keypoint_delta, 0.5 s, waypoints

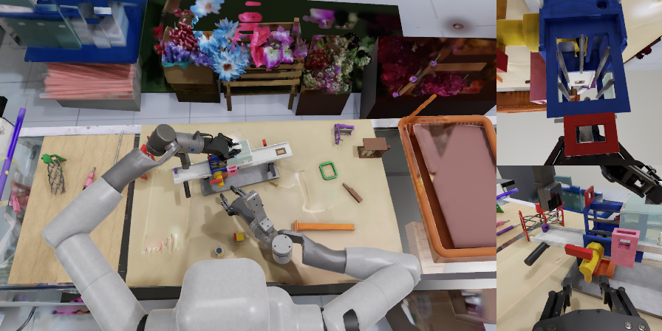R -71 1019 348, -64 21 74, 76 7 64, 36. L -43 945 473, 77 60 21, -25 -1 97, 14. Camera 1125, -1 92 40, 100 1 0

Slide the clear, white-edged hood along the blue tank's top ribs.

R500500500497500497503500503 L493499499503502484495502511
